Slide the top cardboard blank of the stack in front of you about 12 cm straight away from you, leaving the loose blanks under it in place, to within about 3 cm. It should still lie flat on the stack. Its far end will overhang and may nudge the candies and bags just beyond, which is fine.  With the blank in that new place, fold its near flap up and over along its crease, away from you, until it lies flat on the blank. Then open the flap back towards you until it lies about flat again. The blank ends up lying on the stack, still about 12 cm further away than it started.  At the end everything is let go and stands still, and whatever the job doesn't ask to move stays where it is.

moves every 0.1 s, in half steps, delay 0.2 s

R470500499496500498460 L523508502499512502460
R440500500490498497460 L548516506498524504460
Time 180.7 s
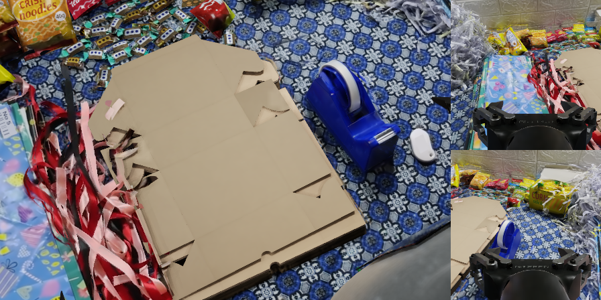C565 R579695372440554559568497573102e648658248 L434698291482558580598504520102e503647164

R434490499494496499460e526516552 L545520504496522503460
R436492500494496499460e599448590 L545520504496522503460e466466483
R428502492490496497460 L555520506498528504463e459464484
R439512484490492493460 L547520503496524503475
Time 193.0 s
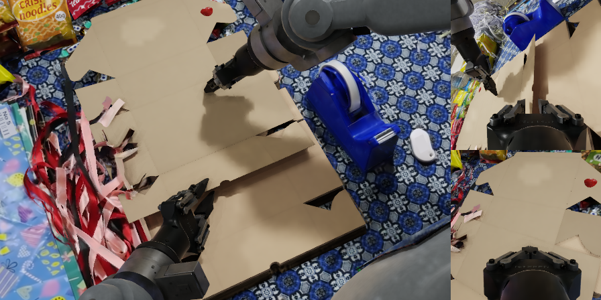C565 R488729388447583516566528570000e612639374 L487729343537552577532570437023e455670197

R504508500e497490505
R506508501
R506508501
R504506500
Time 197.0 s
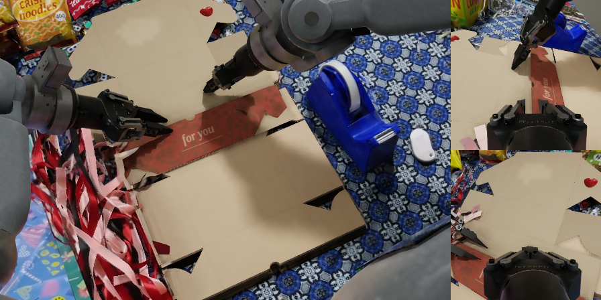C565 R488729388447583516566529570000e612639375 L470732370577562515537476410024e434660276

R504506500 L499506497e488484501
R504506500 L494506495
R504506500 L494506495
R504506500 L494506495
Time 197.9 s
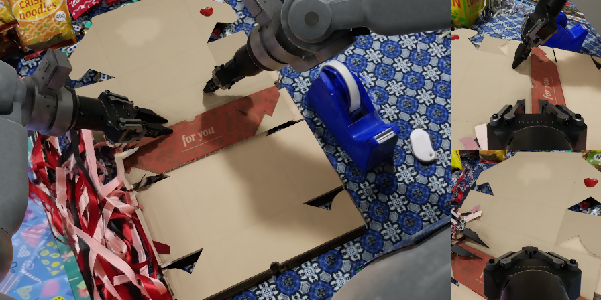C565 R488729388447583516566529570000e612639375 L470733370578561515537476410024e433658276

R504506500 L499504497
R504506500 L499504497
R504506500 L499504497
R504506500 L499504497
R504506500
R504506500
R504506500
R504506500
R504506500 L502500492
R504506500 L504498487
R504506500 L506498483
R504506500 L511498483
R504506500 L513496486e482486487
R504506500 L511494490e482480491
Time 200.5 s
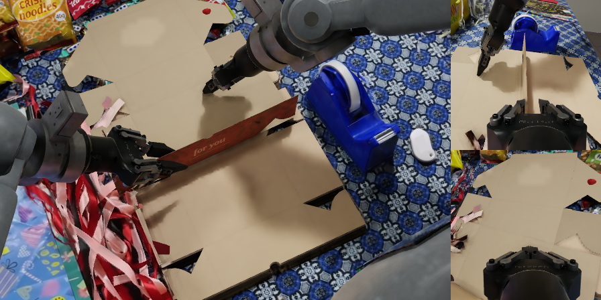C565 R488729388447583516566529570000e612639375 L478721348573565521539486409025e419648247

R507506503 L526506475507502499500
R507506503 L520514485507502499500
R507506503 L519520480505502498500
R507506503 L515506492
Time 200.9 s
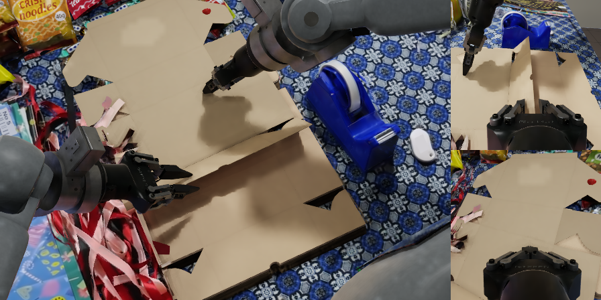C565 R488729388447583516566529570000e612639375 L482725340572565524539491408025e419648239

R507506503 L512506497
R507506503 L510506503e509514495
R507506503 L511508501e509516495
R507506503 L508500506
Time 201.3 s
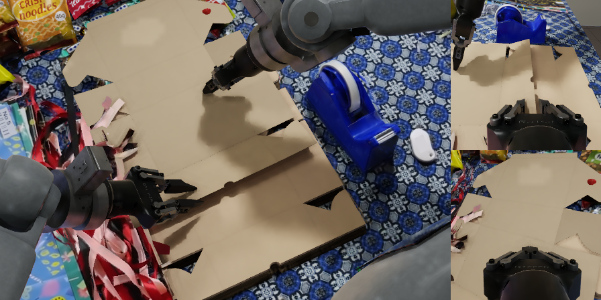C565 R488729388447583516566529570000e612639375 L483730337572565524538492408025e419648236

R507506503 L506498510
R507506503 L506498510
R507506503 L506498510
R507506503 L506500510
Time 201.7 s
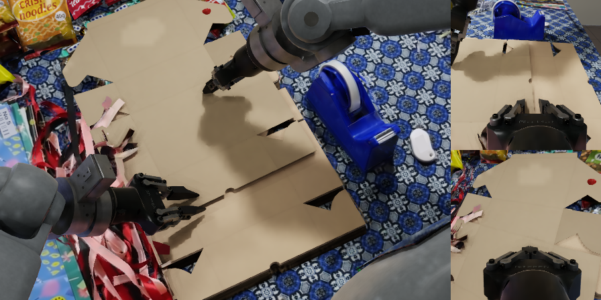C565 R488729388447583516566529570000e612639375 L484733336572565524538492408025e420650235

R507506503 L507500508
R507506503 L505498507
R507506503 L505498507
R507506503 L505498507
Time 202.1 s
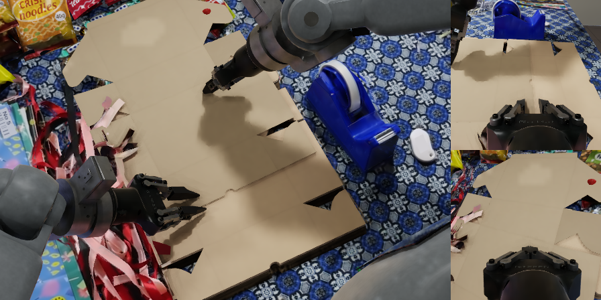C565 R488729388447583516566529570000e612638375 L484733336573564525538493408025e420650235

R507506503 L506498505
R507506503 L506496505
R507506503 L506496505
R507506503 L506498505
R507506503 L506498505
R507506503 L506496505
R507506503 L506496505
R507506503 L506498505
R507506503 L506498505
R507506503 L506496505
R518460504 L498450499
R528414507 L491406491
R535384515503500504540 L474378485504500500540
R543382516502500505540 L468382474505502498540
R566400519501500503540 L456398459505502498540
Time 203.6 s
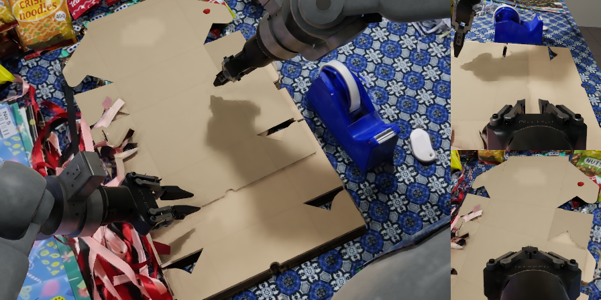C565 R493720389449585516567528569005e617634375 L481724333572565524539491408029e418645231

R573406524503500504540 L449408453505502498540e493438437
R582418524503500504540 L442418445503500499537e498436435
R587424522501498503540e584442460 L441424443503500499524
R551452514501500503533e549460477 L466452468503502499510
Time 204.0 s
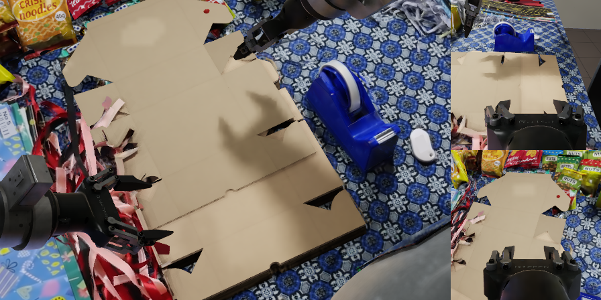C565 R508703393448584516567528569061e632624371 L470706323572565524538492408085e415632220

R514478507502500501520 L496478498
R495492493499498502509 L510488507
R494490499 L507488508
R494492499 L507488508
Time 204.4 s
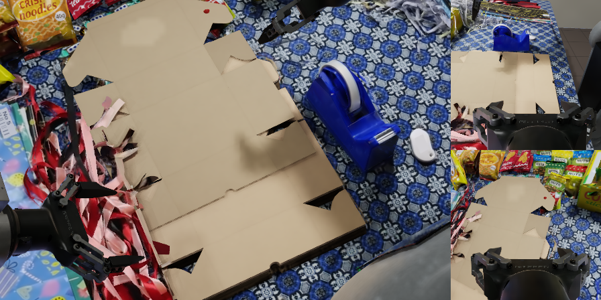C565 R517696395448584516567528569100e641618367 L463700316572565524538492408101e416624213

R494492499 L507488508
R496492500 L505490507
R496494500 L503494504
R498496499 L503496504
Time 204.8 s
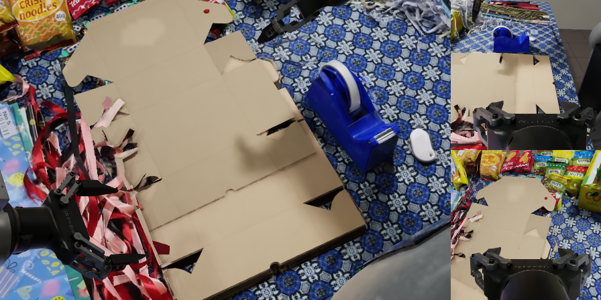C565 R517695395448584516566528569101e641618367 L464699317572565524538492408101e415624213

hold
hold
hold
hold
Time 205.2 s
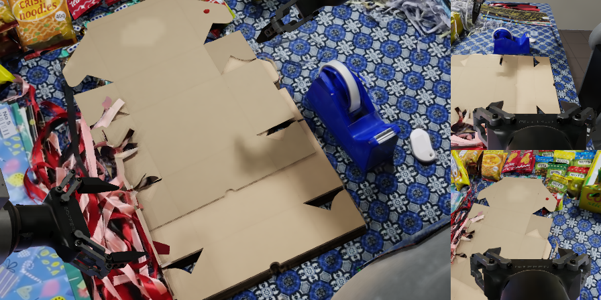C565 R516695395447584516566529570101e641618367 L464698317573564525538493408101e415624213

hold
hold
hold
hold
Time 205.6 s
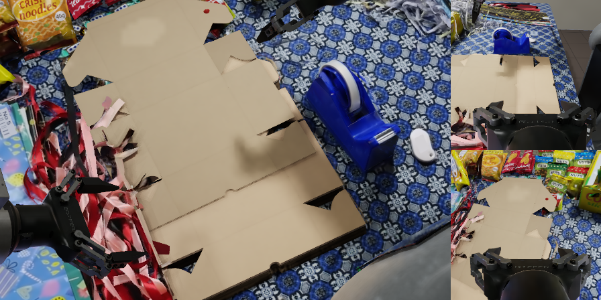C565 R517695395447584516566529570101e641618367 L464698317573564525538492408101e415624213

hold
hold
hold
hold
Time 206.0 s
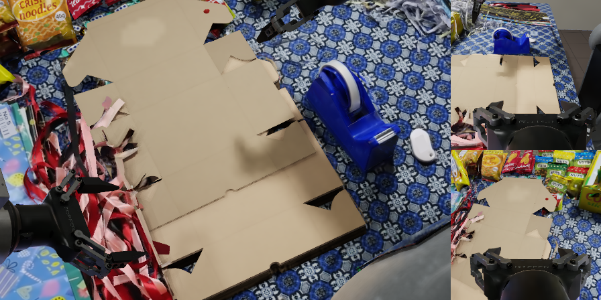C565 R517695395447584516566529569101e641618367 L464698317573564525538492408101e415624213

hold
hold
hold
hold
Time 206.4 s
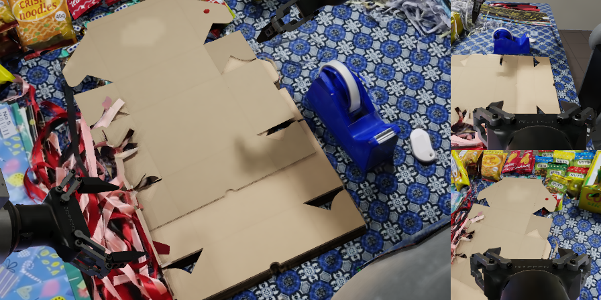C565 R517695395447584516566529569101e641618367 L464698317573564525538492408101e415624213

done
